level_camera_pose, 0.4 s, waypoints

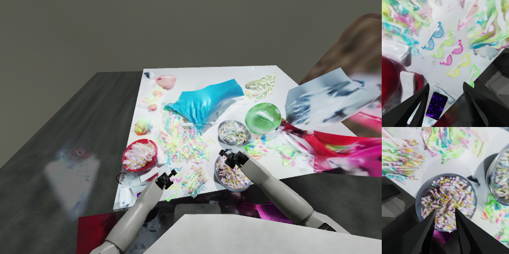R 284 846 291, -10 96 25, 59 -15 79, 35. L -201 980 182, 6 96 26, 66 16 -73, 62. Base. Camera 1157, -1 80 60, 100 1 0
R571712323490596525559485579035 L450745296506596526566516427062 B500500500

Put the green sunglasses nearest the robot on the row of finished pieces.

R571715319493598518551488585036 L452753288506598518560511420064
